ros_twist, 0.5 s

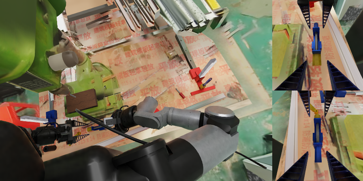R 192 -45 58, 8 77 -64, 100 -10 0, 46. L 207 84 63, -10 -79 -60, -99 12 0, 51. Camera 74 -247 843, 31 1 -95, -31 -94 -11

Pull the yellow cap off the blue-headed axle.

right_twist: {linear: {x: -0.001, y: 0.003, z: -0.003}, angular: {x: 0.00, y: 0.00, z: 0.00}}
right_gripper: {position: 0.046}
left_twist: {linear: {x: -0.002, y: -0.018, z: -0.014}, angular: {x: 0.00, y: 0.00, z: 0.00}}
left_gripper: {position: 0.052}
